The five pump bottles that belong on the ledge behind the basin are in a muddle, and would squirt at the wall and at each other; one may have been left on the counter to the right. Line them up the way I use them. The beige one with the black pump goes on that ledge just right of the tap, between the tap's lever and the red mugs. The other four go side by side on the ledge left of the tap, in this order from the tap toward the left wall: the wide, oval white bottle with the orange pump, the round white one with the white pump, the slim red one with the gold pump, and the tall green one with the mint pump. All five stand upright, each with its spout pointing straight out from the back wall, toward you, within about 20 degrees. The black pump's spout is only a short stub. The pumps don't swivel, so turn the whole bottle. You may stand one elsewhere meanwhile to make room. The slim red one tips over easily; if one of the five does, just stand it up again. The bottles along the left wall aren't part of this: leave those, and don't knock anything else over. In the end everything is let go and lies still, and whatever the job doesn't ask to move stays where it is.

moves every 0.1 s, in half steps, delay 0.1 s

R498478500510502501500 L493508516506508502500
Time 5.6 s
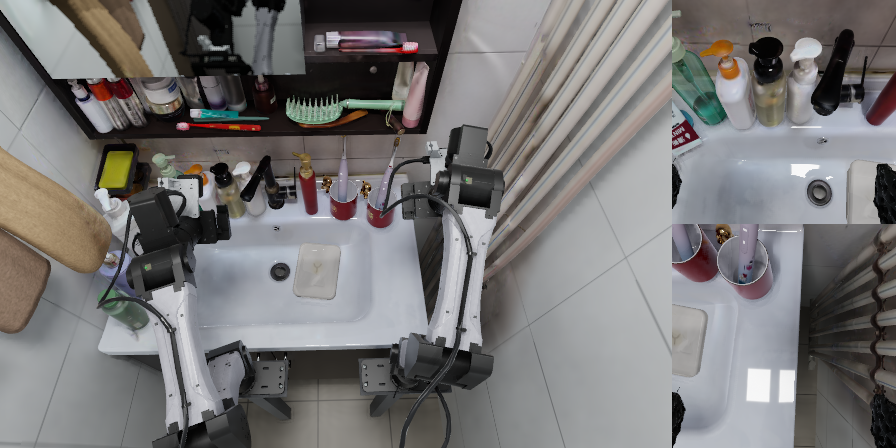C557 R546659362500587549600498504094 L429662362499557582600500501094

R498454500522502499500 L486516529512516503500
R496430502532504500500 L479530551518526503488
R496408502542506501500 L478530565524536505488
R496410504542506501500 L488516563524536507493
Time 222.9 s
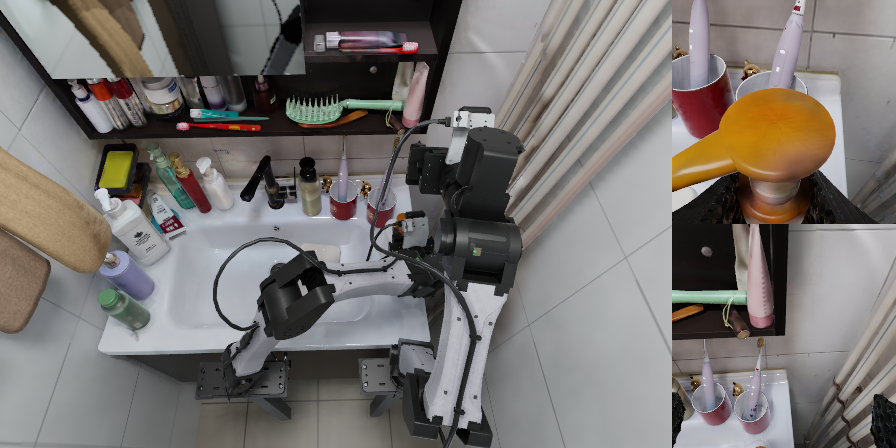C557 R544616362507538592600500492094 L536697372487535593599501514030

hold
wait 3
L506500502500502496490
L510500503498502492490
L514498503499504490490
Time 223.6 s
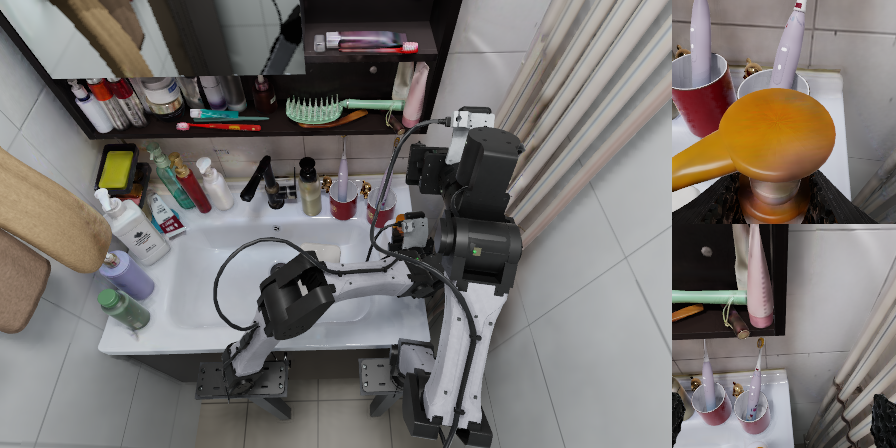C557 R544616362507538592600500492094 L536697372487536593599502513030

L520496503499504486490
L520500503499504486490
L518504503499504488490
L516510503499504490490
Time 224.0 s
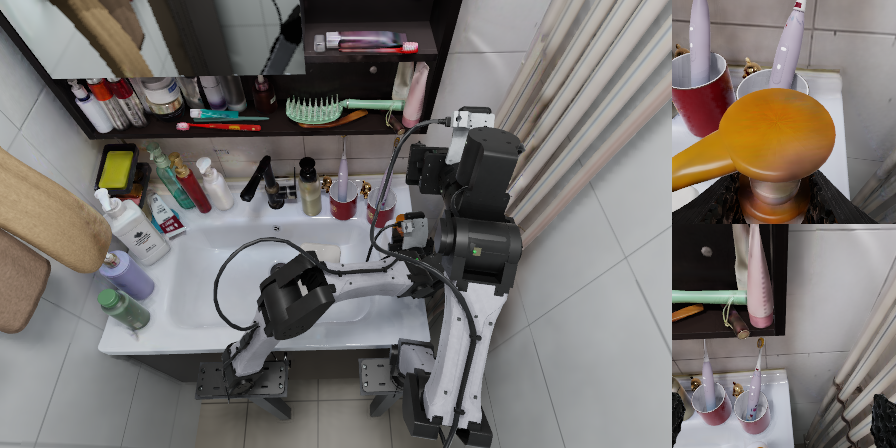C557 R544616362507538592600500492094 L536697372487535593599501514030

L516514501499504490490
L516514503499504490490
L516514503499504490490
L518514503499504490490
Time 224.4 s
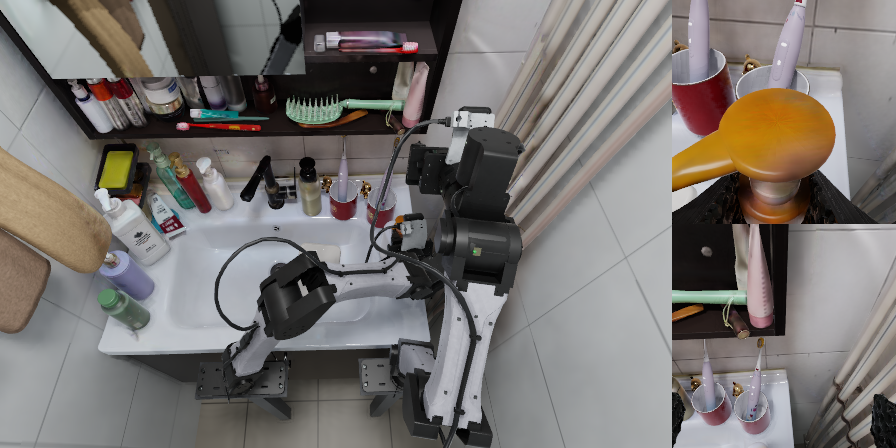C557 R544616362507538592600500492094 L536699372487535593599500513030

L518516503498504492490
L518514503496504492490
L516512503496504492490
L516510503496504492490
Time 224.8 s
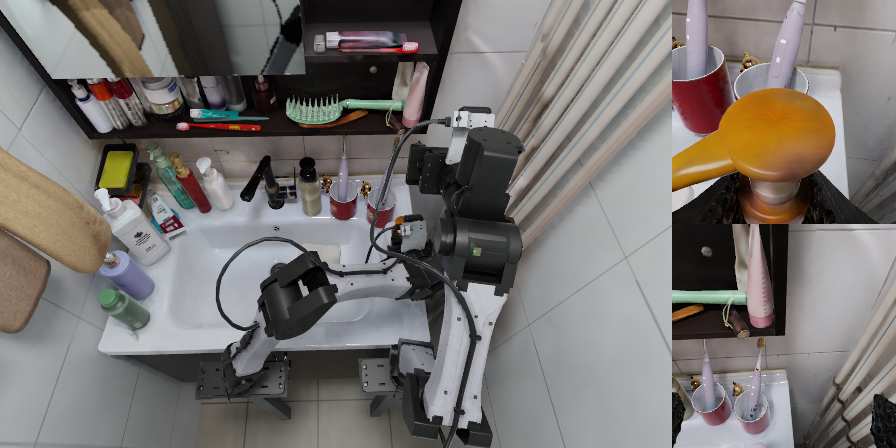C557 R544616362507538592600500492094 L536700372488535593599499513030

L516510503496504494490
L516508503496504494490
L516508503496504494490
L514508503498504494490
L514508503498504494490
L510508501
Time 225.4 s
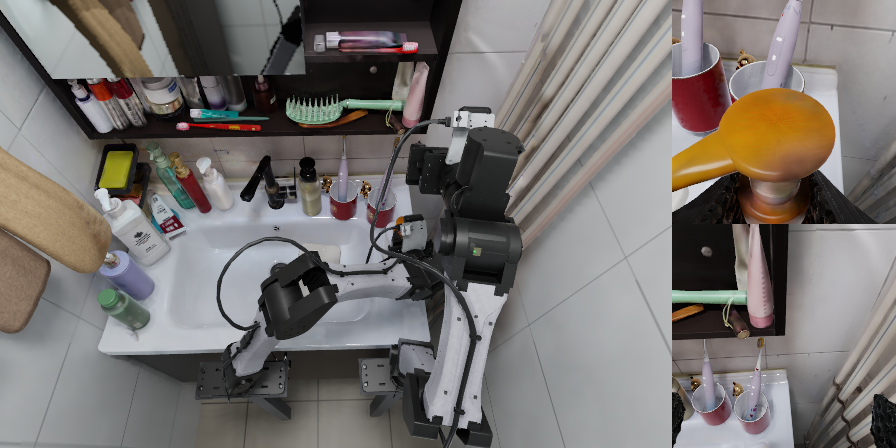C557 R544616362507538592600500492094 L537700372490535593599496513030

L504506500
L500508500
L500506500
L500506500
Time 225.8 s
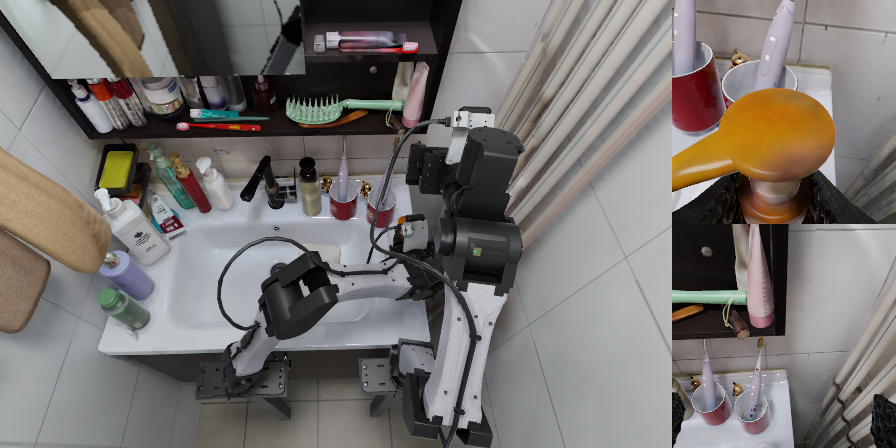C557 R544616362507538592600500492094 L538700372490535593599496512030

L500506500
L498506500
L498506500
L498506500
L498506498
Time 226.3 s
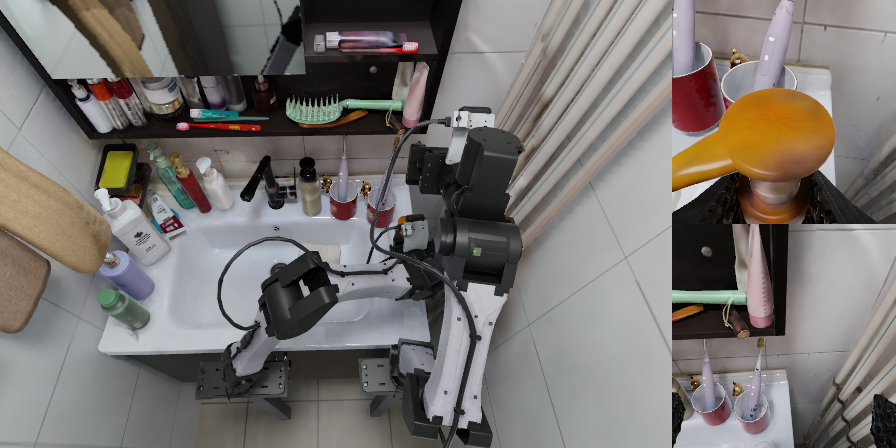C557 R544616362507538592600500492094 L538700372491535593599496512030

L498506498
L498506498498500500531
L498506500498500500531
L498504500498500502519
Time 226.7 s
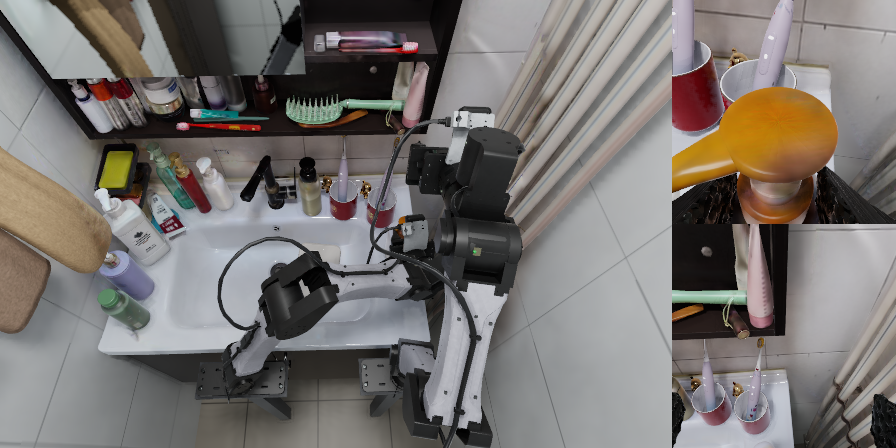C557 R544616362507538592600500492094 L538701372491536593599495511058

hold
hold
hold
hold
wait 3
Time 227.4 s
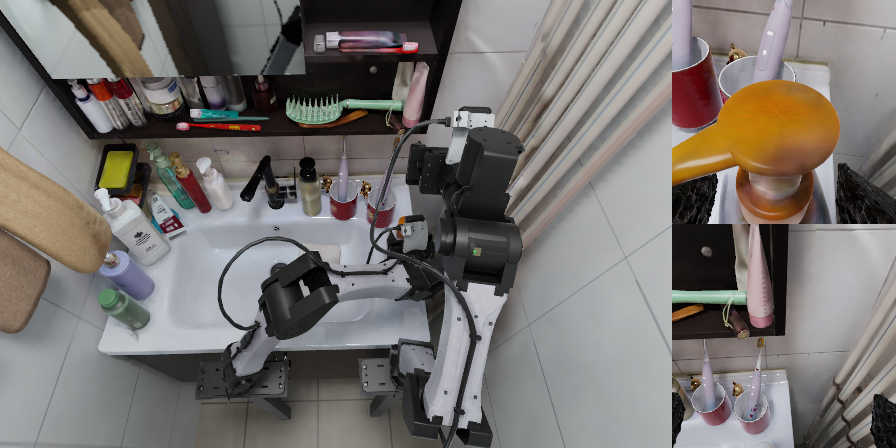C557 R544616362507538592600500492094 L538701372491536593599495511059

hold
hold
L502496500
L502496500
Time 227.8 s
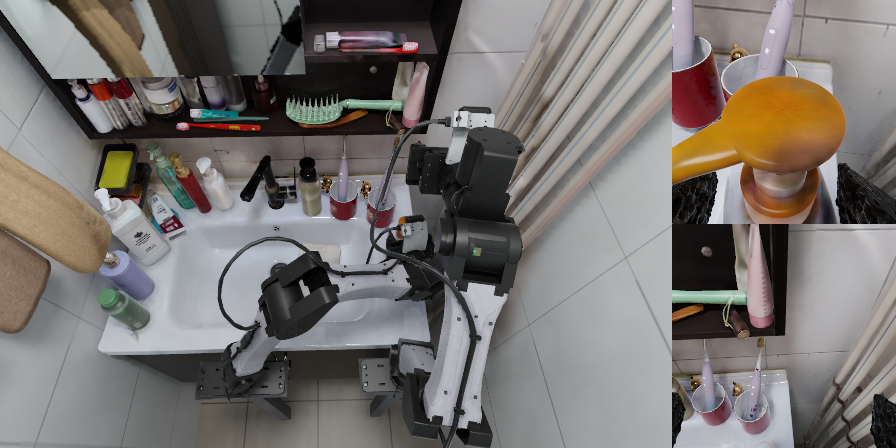C557 R544616362507538592600500492094 L538701372491537593599497511059

L502496500
L502496502
hold
hold
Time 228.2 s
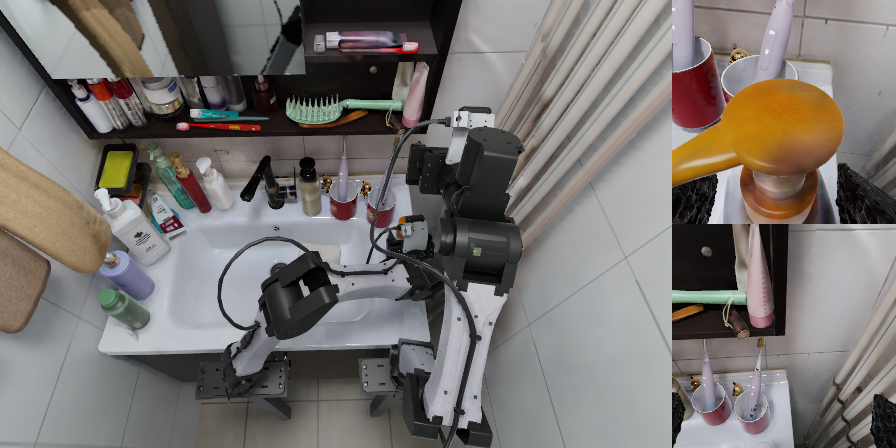C557 R544616362507538592600500492094 L538701372491537593599496511059

hold
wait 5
L501494486
L502488474
L502484460
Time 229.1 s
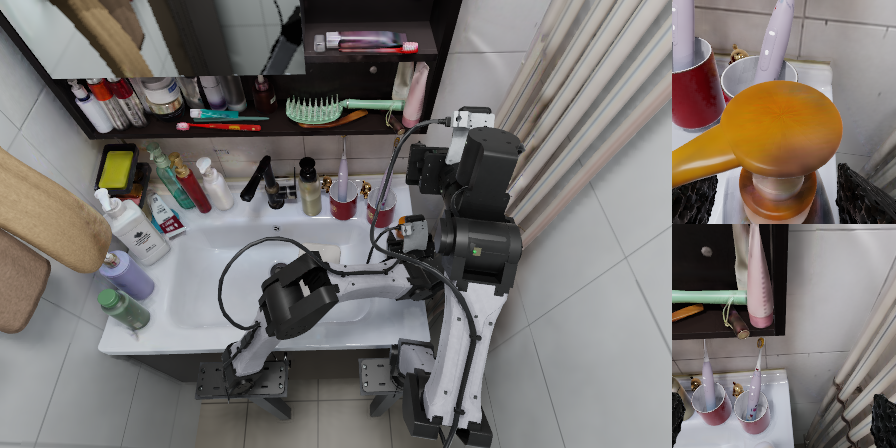C557 R544616362507538592600500492094 L538701371490536593599496512059

L503480448
L497480450500504502500
L491478457500506502500
L480474471500512500500
